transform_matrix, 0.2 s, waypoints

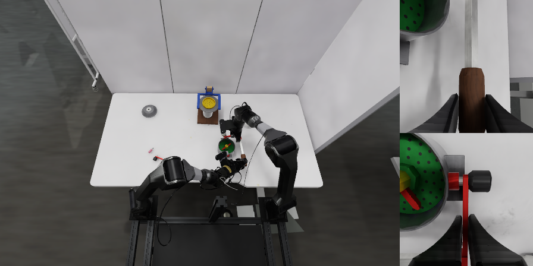R 364 -128 69, -1 7 -100, 100 9 0, 5. L 213 -170 72, 55 -69 -47, 5 -53 85, 24. Camera -151 46 1043, 47 0 -88, 2 -100 1
right matrix: -0.092 0.996 -0.011 0.364 0.994 0.092 0.066 -0.128 0.066 -0.004 -0.998 0.069; gripper: 0.005
left matrix: 0.834 0.053 0.549 0.213 0.489 -0.531 -0.692 -0.170 0.255 0.846 -0.469 0.072; gripper: 0.024

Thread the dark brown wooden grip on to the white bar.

right gripper: 0.000
left matrix: 0.830 0.056 0.555 0.222 0.497 -0.525 -0.691 -0.171 0.253 0.849 -0.464 0.073; gripper: 0.021
